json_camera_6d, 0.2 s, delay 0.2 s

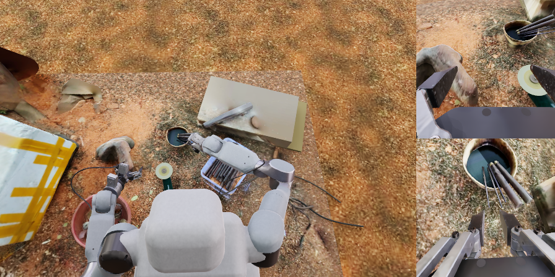R -78 38 1526, -33 1 94, 51 -84 19, 23. L -396 135 1393, 19 -48 86, 97 24 -8, 101. Camera 1569, 1 -39 -92
{"right": {"position": [-0.078, 0.038, 1.526], "rotation": [-0.793, -0.544, -0.274, 0.510, -0.839, 0.189], "gripper": 0.023}, "left": {"position": [-0.396, 0.135, 1.393], "rotation": [0.169, -0.844, -0.508, 0.967, 0.242, -0.082], "gripper": 0.101}}

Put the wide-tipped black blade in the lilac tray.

{"right": {"position": [-0.090, 0.033, 1.539], "rotation": [-0.830, -0.498, -0.250, 0.461, -0.866, 0.195], "gripper": 0.022}, "left": {"position": [-0.396, 0.135, 1.393], "rotation": [0.169, -0.844, -0.508, 0.967, 0.242, -0.082], "gripper": 0.101}}
